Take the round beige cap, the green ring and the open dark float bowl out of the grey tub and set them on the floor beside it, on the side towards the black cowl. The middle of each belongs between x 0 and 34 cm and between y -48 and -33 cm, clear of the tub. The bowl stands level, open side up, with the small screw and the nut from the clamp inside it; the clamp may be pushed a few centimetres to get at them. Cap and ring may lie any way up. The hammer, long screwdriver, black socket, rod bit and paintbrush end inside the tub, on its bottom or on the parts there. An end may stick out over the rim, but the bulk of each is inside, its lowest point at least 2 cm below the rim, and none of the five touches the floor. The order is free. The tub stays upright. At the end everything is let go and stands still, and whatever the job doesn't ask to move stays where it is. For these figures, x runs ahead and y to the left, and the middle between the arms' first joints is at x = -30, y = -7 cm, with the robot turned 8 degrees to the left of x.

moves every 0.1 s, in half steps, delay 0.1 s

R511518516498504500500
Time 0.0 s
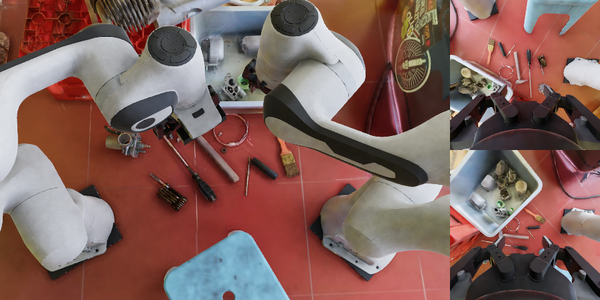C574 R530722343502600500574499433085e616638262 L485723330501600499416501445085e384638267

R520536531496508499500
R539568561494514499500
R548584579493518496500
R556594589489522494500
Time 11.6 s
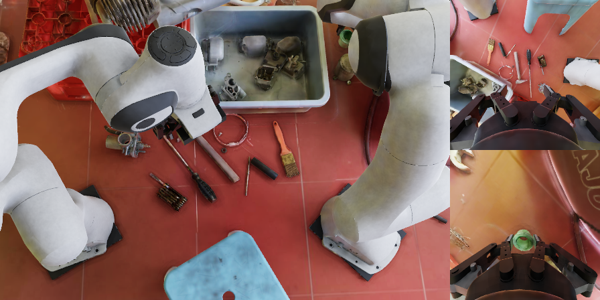C574 R599786422501600499570499429045e580647336 L485723330501600499416501445085e384638267

R501514504502500502519
R499502504502500502519
R499498504500500500519
R498498502500498500513
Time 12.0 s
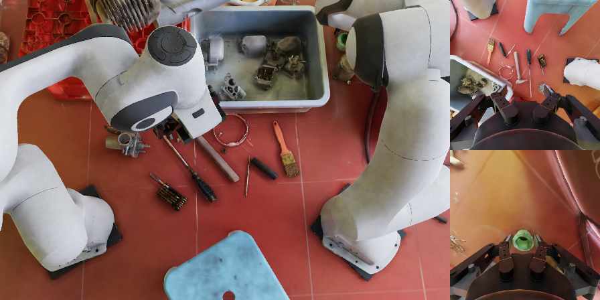C574 R598791422500600500570500429056e579649339 L485723330501600499416501445085e384638267

hold
hold
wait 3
R500478502
R502456502
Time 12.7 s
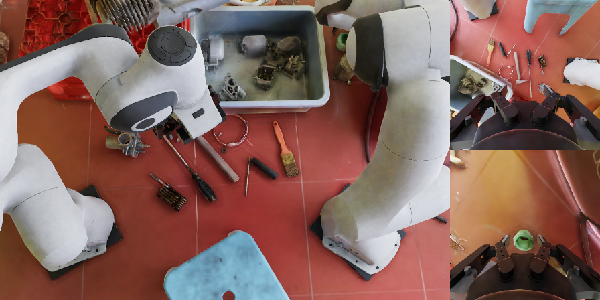C574 R598790422500600500571500429064e580648337 L485723330501600499416501445085e384638267

R504412501
R505390495498498500500
R476378477498492500500
R452382464500486500500
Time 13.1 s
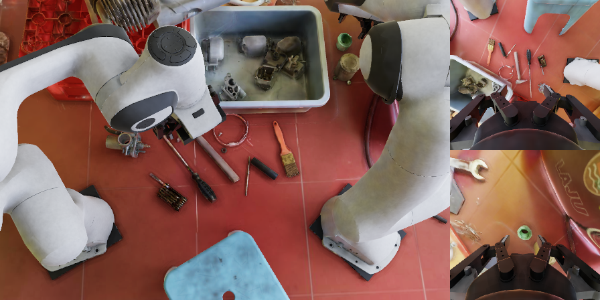C574 R599775423499600500571500430064e582643330 L485723330501600499416501445085e384638267

R413410448500482498505
R400434441500480498505
R386476438500478498505
R383498442500478498500
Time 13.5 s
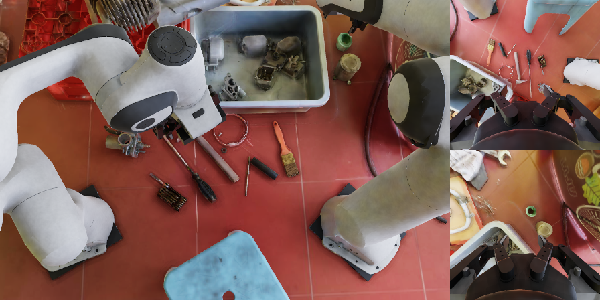C574 R580754412499600500581500442069e587633310 L485723330501600499416501445085e384638267

R387528445500480498500
R390540449502480500500
R398556451502480500500
R401566456500480500500
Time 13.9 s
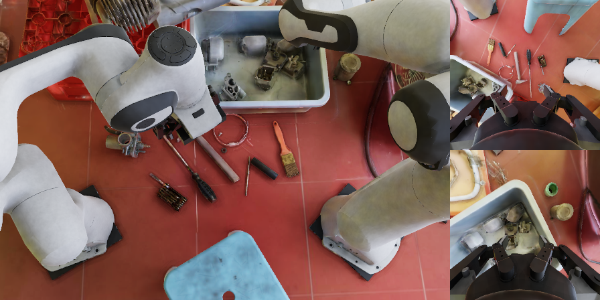C574 R556759401500600500590500456071e584632306 L485723330501600499416501445085e384638267

R411566464500482500500
R423562468502484500500
R449540478502490500500
R467528483500494500500
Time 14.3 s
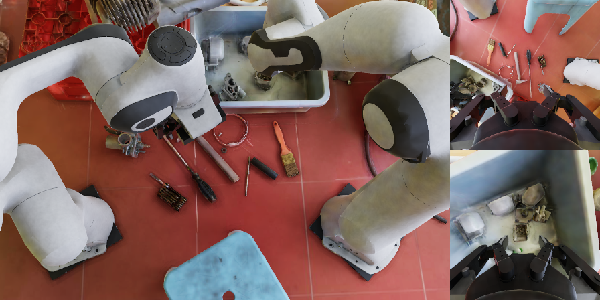C574 R538771393500600500595500468071e576635310 L485723330501600499416501445085e384638267

R487510495
R496504501
hold
hold
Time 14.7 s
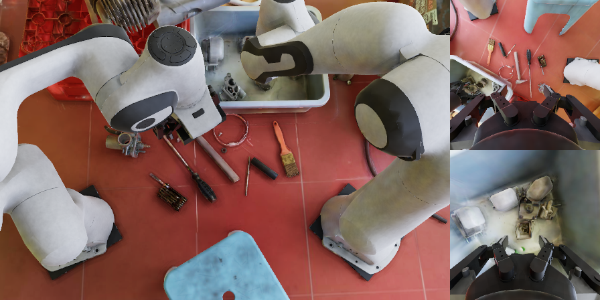C574 R535774391500600499595499470071e574636312 L485723330501600499416501445085e384638267

hold
R500522500
R502544500
R502566500
R500568502
R498548502
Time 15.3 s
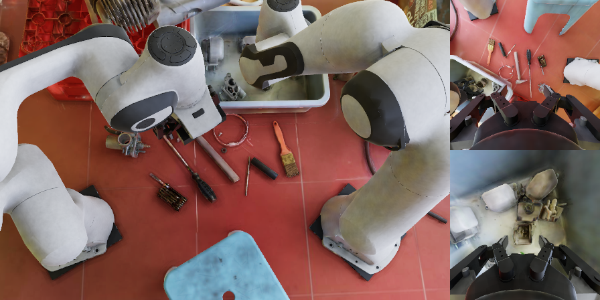C574 R536783391501600499595499470071e570638317 L485723330501600499416501445085e384638267

R498532502
R496512501502500502460
R498504500502500502460
R500500500500500500460
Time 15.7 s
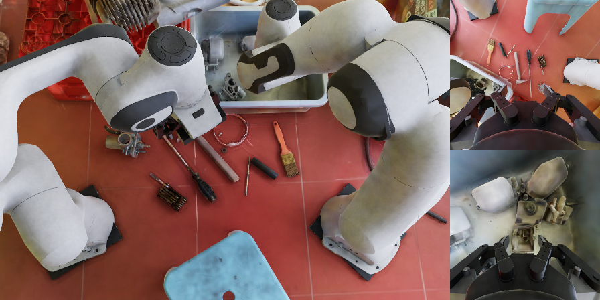C574 R536789391500600500595500470063e567641321 L485723330501600499416501445085e384638267

R500500498500500500460
R500500498500500500460
R500500500500500500460
R500500500500500500460
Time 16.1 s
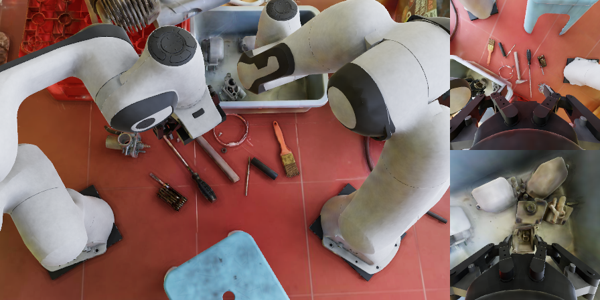C574 R536789391500600500595500470051e567641321 L485723330501600499416501445085e384638267

R496476501
R493454505
R504428489500488500490
R520420473498478498490
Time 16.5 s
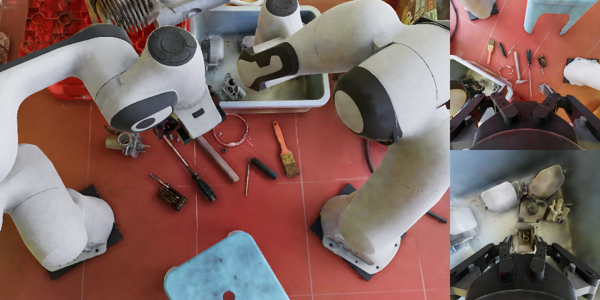C574 R535783392499600500596501471051e570638317 L485723330501600499416501445085e384638267

R551406459498462498490
R569390461500448500490
R596390466500438500490
R611402467500432500490
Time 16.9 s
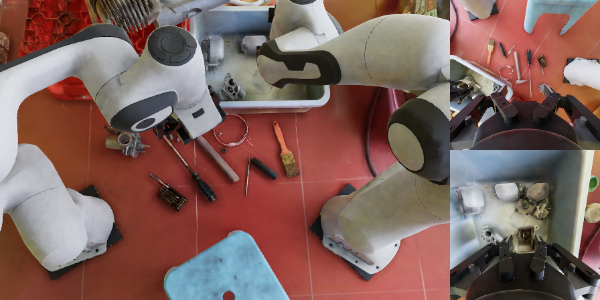C574 R543766386500600500600500497051e583632302 L485723330501600499416501445085e384638267

R625428474498424500490
R635440476498418500490
R648476474498414500490
R651502471500408500490
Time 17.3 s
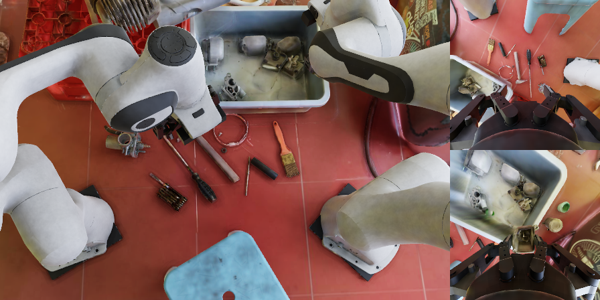C574 R568749380501600500586499552051e603631280 L485723330501600499416501445085e384638267

R631566467500410502490
R613608467500412502490
R562644474500432502490
R524650484500452500490
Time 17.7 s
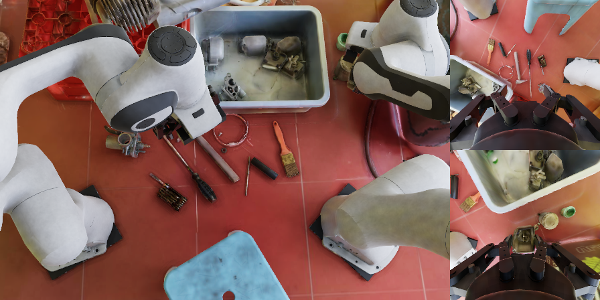C574 R595758373500600500536500593051e612634273 L485723330501600499416501445085e384638267

R495622503500472500490
R495598507500490500490
R498558510
R499540504
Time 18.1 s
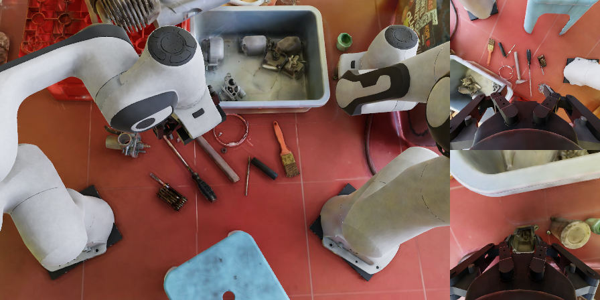C574 R598786371500600499514501599051e597632303 L485723330501600499416501445085e384638267

R500518502502500500519
R501506504502500502519
R499498504500500500519
R502498502500500500513
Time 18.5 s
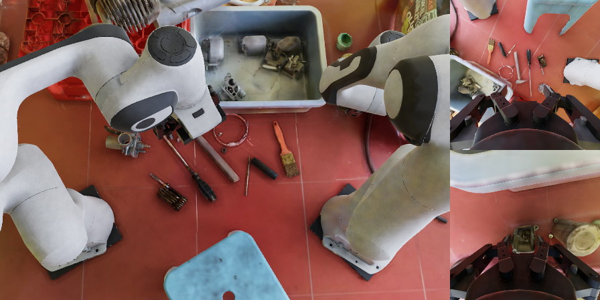C574 R597789371500600500514500599062e586634310 L485723330501600499416501445085e384638267

hold
hold
hold
hold
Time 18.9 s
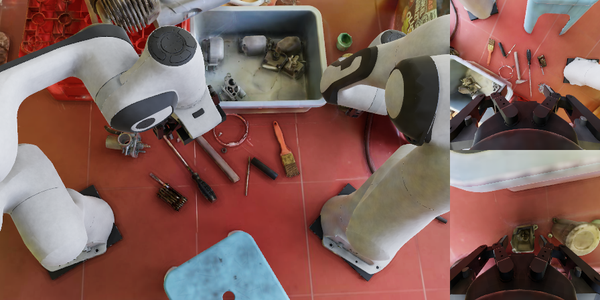C574 R598789372500600500514500599070e586634310 L485723330501600499416501445085e384638267

R500476500 L511516496500504500500
R500454500 L524534494500510500500
R501410496500516502500e667492360 L545566489500518500491
R509378496500532500500e660506320 L558584487500524500491
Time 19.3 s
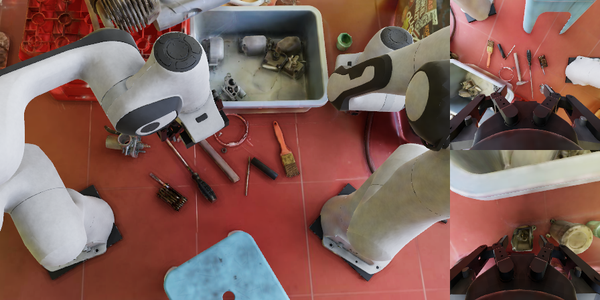C574 R596787372500600500513500599070e592632307 L487725329501600500414501448085e386637268

R518346500501562496467e626524299 L568598485500532500460
R522338502501582494467e571534318 L572600486500536500460
R509360496499580496460 L573602484500538500460
R500376498497578495468 L573602484500538500460
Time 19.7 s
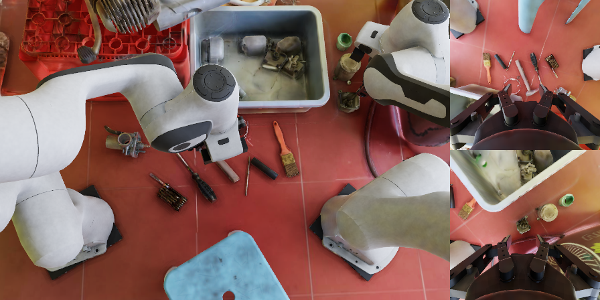C574 R599756372498600501558500582053e617637268 L501747326500600500404500473060e405631281

R506370499496576497477 L573602484500538500464
R511366498498572498487 L574602486500536500473
R507392495498556498500 L567590489500530500481
R503414496498542498500 L559578489500524500490
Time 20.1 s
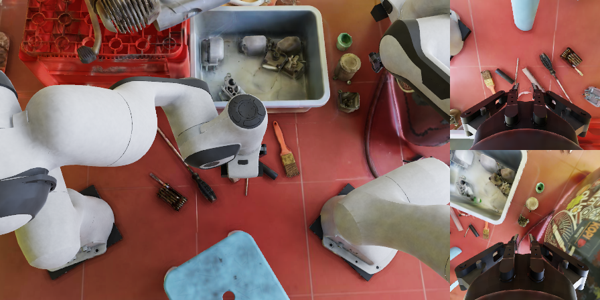C574 R600733372499600500590501544025e616641256 L514766322500600499400500497029e427631290

R502444498500528500500 L540552494500516500500
R504458501500518500500 L527536495500510500500
R502482498498510500500 L512514500
R502494500 L504504501
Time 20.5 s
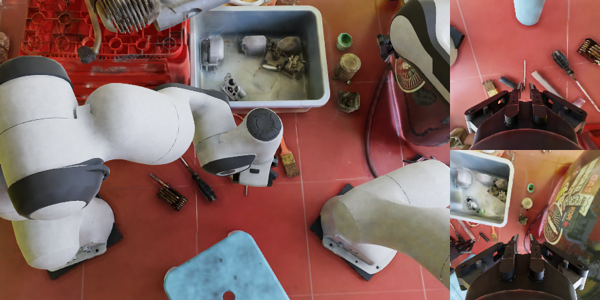C574 R600719372499600500597501523025e613642252 L523779320500600499401500510019e443636296

hold
hold
hold
hold
hold
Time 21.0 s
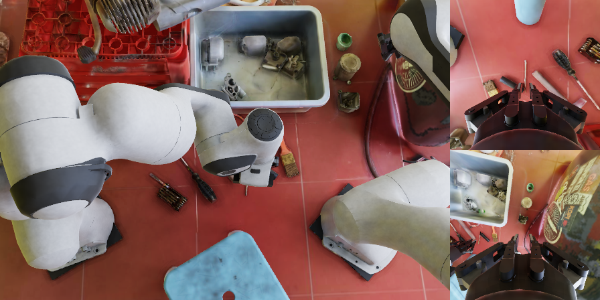C574 R600718371499600500598501521025e613641253 L523779320500600499401500511019e444636296

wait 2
L501524504
L501550506
L503566507
L505562505
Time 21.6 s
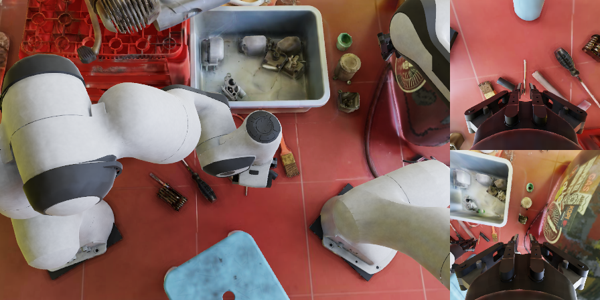C574 R600718372500600499598501521025e612641253 L523783321500600499401500511019e447638297

L505538503
L502526502
L502516500
L502512500
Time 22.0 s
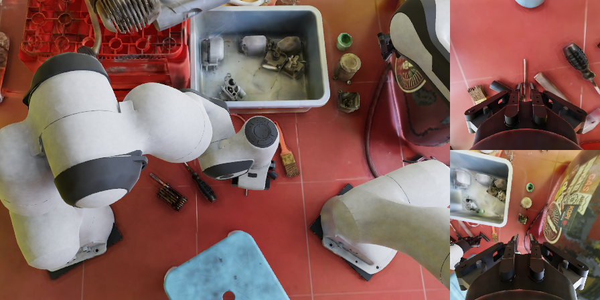C574 R600718372500600499598501521025e612641253 L523793321500600499401500511019e454642300

L504510501
L502510500
L502510500
L502510502
L502510502
L502510502
L502510502
L502510502
L502510502
L502510502
L502510502
L502510502
L502510502
L502510502
L502510502
L502504502502500500481
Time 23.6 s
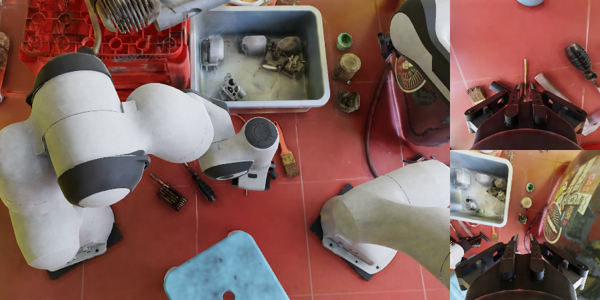C574 R600718372500600499598501521025e612641253 L523794321500600499401500511019e455643301

L502498502502500500481
L500500500500500500484
L498500502500500500492
L498500500500500500493
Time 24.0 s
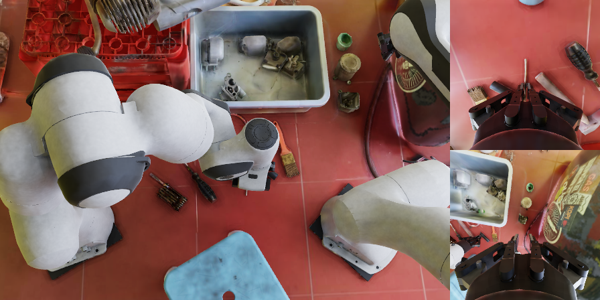C574 R600718372500600499598501521025e612641253 L523794321500600500401500511007e455643300

L500500500500498500493
hold
hold
L498476498
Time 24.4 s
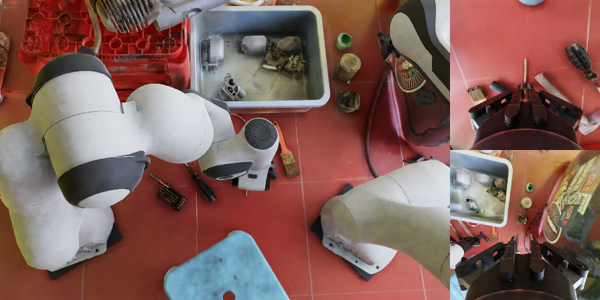C574 R600718372500600499598501521025e612641253 L523794321500600500401500511007e454642300

L497454493
L501412504500494502493
L509392514498488502493
L521386547498478500493
